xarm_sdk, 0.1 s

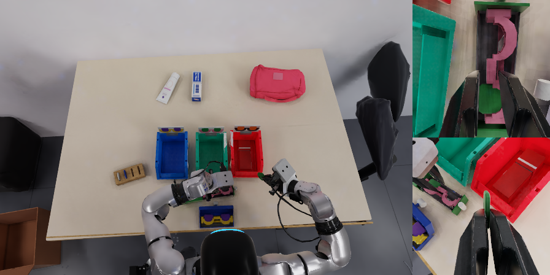R 280 -157 152, 46 63 -63, 70 -70 -18, 4. L 272 3 41, 6 -35 -94, -98 -18 0, 17. Camera 33 38 1035, 41 0 -91, 0 -100 0
right.set_servo_cartesian([280.3, -156.7, 152.4, -164.0, -49.0, 32.8])
right.set_gripper_position(37)
left.set_servo_cartesian([271.6, 3.1, 41.0, 179.8, -20.5, -79.7])
left.set_gripper_position(177)

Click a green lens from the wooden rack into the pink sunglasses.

right.set_servo_cartesian([280.4, -156.6, 152.6, -163.9, -49.1, 32.8])
right.set_gripper_position(0)
left.set_servo_cartesian([269.9, 1.0, 30.1, 179.3, -20.2, -79.7])
left.set_gripper_position(179)
